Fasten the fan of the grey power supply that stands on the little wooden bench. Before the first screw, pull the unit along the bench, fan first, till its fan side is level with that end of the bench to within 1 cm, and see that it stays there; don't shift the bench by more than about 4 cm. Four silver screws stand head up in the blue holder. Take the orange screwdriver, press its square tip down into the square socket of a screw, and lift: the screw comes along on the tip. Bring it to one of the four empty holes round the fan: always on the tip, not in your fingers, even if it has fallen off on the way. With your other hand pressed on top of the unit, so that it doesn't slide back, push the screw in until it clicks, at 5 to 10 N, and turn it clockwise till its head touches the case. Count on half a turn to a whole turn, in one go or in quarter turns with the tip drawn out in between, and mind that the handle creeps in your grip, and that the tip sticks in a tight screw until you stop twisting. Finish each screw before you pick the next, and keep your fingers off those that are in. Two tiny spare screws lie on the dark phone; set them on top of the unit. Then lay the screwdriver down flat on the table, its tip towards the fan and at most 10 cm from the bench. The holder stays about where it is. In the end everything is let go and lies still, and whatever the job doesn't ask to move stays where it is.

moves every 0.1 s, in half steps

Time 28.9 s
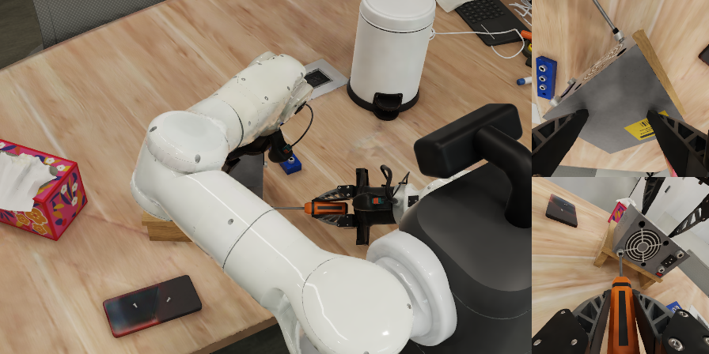C546 R522749470411540524501450586024e652699432 L483729483470592524437500422074e471647398

R499496502441500500490 L504524486
R501498503440500502490 L504524486
R501500503440500502490 L504524486
R499500502441500500490 L504524486
R499498502441500500490 L504524486
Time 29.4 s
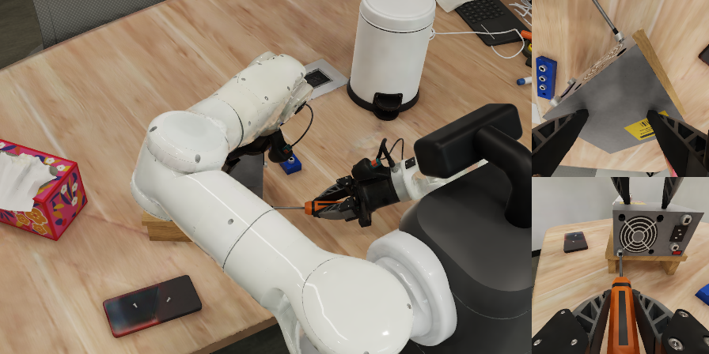C546 R522749470411546499501504600024e649700435 L483729483470592524437500422074e471647398

R499498502441500500490 L504524486
R498500503450500501490 L504524486
R498500503460500500490 L504524486
R499500502474500500490 L504524486
R499498502483500501490 L504524486
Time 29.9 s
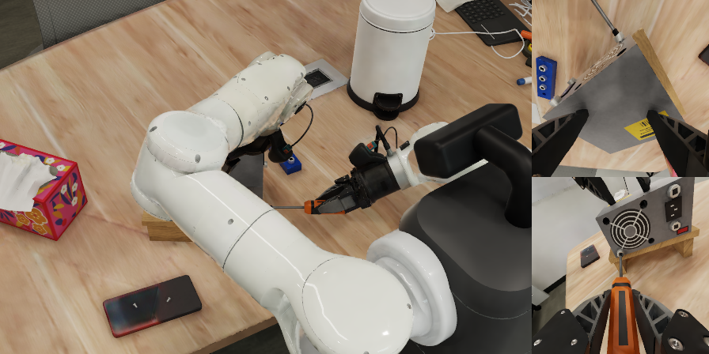C546 R522749469411542482500540592024e644703437 L483729483470592524437500422074e471647398

R502500501500502500490 L504524486
R502502501519502500490 L504524486
R506500499514500500490 L504524486
R510500499 L504524486
R518500502 L504524486
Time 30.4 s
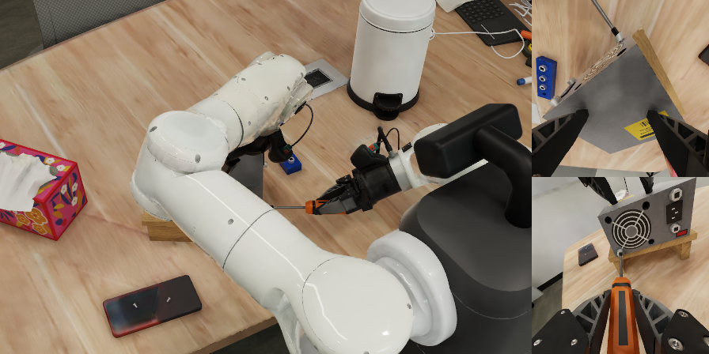C546 R523749469411543485501534594024e645702436 L483729483470592524437500422074e471646398

R525500502 L504524486
R516500501509500501490 L504524486
R506500502519500500490 L504524486e507490504
R503500499540500500490 L504518490e505488503
R503500499562500499490 L502512494498500499500
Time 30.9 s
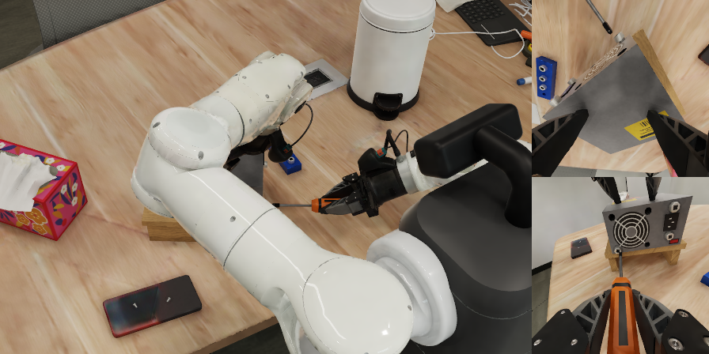C546 R525749471411545497501510600024e650699435 L483729483471593524437500422075e471645398

R500500493577500499490 L499506497
R499500490585500500490 L498500499500500500500
R500500486587498501490
R502504485587498498490
R501506487579498498490
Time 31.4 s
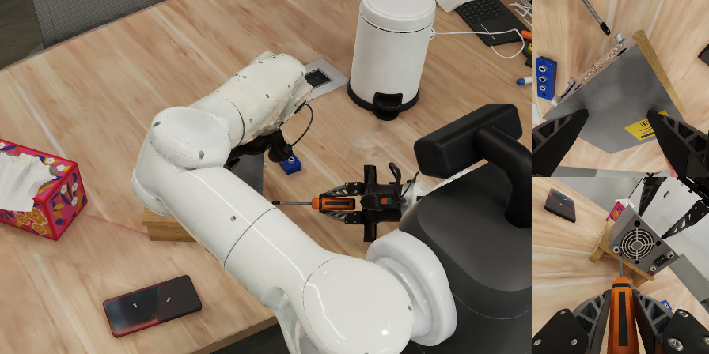C546 R525748472411534531501433574024e654697430 L483729483471593524437500422075e471645398

R499506487571500500490
R502508494558502499490
R502510494546500498490
R503506499529500499490
R502508501517502499490
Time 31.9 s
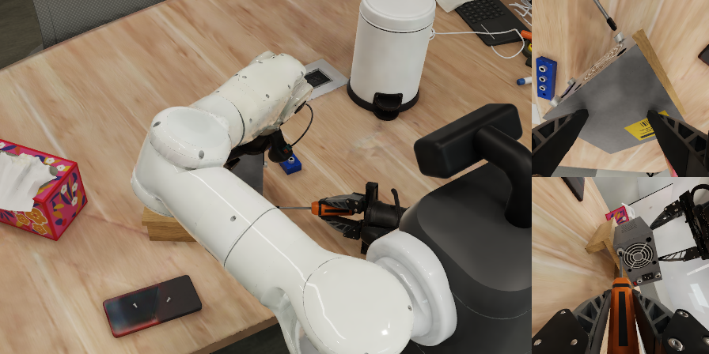C546 R525748470411517542500407538024e653701427 L483729483471593524437500422075e471645398

R501502503510502499490
R502504501
R502502504
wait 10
R497498501 L500508496
R494498501 L503516492498500499500
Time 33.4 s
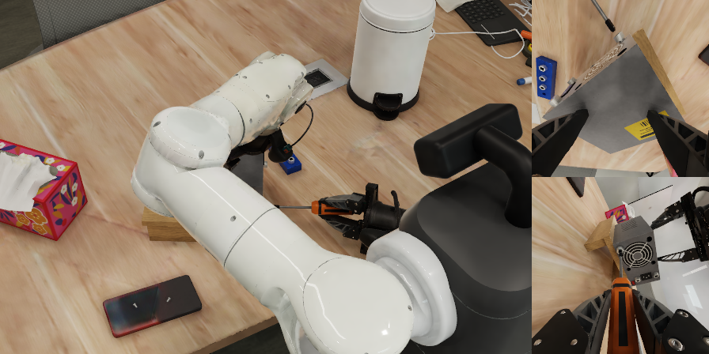C546 R525748471411516543500406535024e652702426 L483729483470592524437500422075e471645398

R491498499 L505520489494502498500
R492500497 L507526485494502498500
R492500497 L505524484
R492502497 L504524486
R492502497 L504524486
